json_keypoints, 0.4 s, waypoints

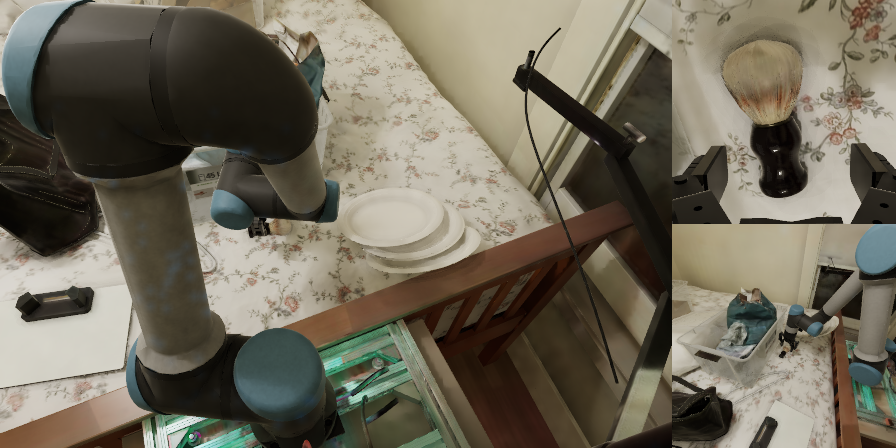R 443 -69 59, 10 -1 -99, -93 35 -10, 64. Camera -200 -1 881, 55 -22 -80, -37 -93 0
{"arm": {"points": [430.2, -68.4, 178.4, 481.8, -84.2, 63.3, 403.7, -54.3, 54.9]}}

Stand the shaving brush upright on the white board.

{"arm": {"points": [442.4, -67.4, 131.2, 489.1, -74.6, 16.2, 425.5, -60.4, 8.2]}}
